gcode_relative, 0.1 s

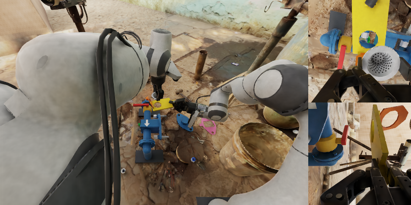R 569 -116 311, 31 95 2, 0 -2 100, 13. L 533 -21 420, 1 4 -100, -97 -26 -2, 62. Camera 60 -12 919, 64 1 -76, 1 -100 -1

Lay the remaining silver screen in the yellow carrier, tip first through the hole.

T1 G91 G1 X0.0 Y0.0 Z0.0 A0.0 B0.0 C0.0 S0.0
T2 G91 G1 X2.1 Y-1.5 Z-1.4 A0.0 B0.0 C0.0 S22.5
